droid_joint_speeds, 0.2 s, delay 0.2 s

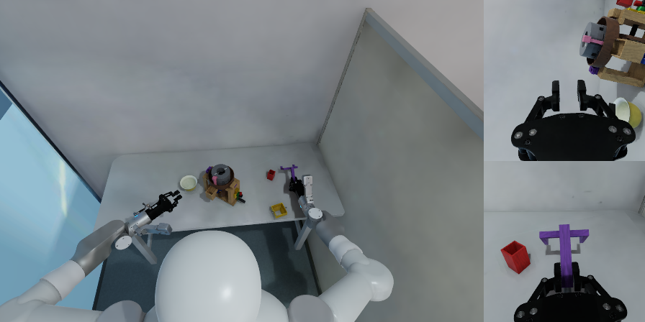R joints 58 53 -89 -66 82 -18 -6, 669 -352 80, 97 15 -21, 15 -99 0, 14. L joints -66 77 92 -102 7 -26 21, 493 190 236, 65 -76 3, -18 -19 -97, 20. Camera -57 -51 1142, 63 -3 -78, -3 -100 1

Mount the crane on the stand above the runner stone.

[0.04, 0.12, -0.11, -0.54, -0.47, -0.04, -0.77, 1.00, -0.18, 0.05, -0.09, -0.39, -0.14, 0.48, -0.50, 0.72]
